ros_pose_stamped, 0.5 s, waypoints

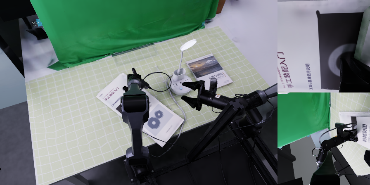R 179 14 249, 75 59 -30, -42 7 -90, 67. L 320 210 27, 3 2 -100, -87 -49 -4, 12. Camera -208 366 1040, 49 -17 -86, -33 -94 0
right_pose: {position: {x: 0.1789, y: 0.0143, z: 0.2490}, orientation: {x: -0.659, y: 0.465, z: -0.169, w: 0.567}}
right_gripper: {position: 0.0665}
left_pose: {position: {x: 0.3196, y: 0.2105, z: 0.0270}, orientation: {x: -0.864, y: 0.502, z: -0.010, w: 0.017}}
left_gripper: {position: 0.0121}

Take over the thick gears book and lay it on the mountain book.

right_pose: {position: {x: 0.1793, y: 0.0134, z: 0.2482}, orientation: {x: -0.659, y: 0.468, z: -0.167, w: 0.565}}
right_gripper: {position: 0.0656}
left_pose: {position: {x: 0.2869, y: 0.1981, z: 0.0597}, orientation: {x: -0.863, y: 0.505, z: -0.003, w: 0.025}}
left_gripper: {position: 0.0520}
